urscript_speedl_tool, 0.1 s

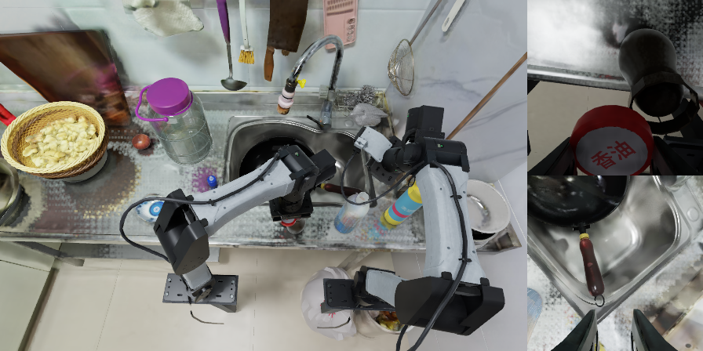R 277 612 387, -16 85 50, 58 -32 75, 23. L 57 694 267, 0 100 -4, 99 1 12, 46. Camera 845, -1 87 49, 100 1 0

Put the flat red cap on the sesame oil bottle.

speedl(in_tool([0.000, 0.000, 0.000, 0.00, 0.00, 0.00]), a=5) # right
rq_move(193) # right
speedl(in_tool([0.000, -0.004, -0.004, 0.03, 0.02, 0.01]), a=5) # left
rq_move(164) # left
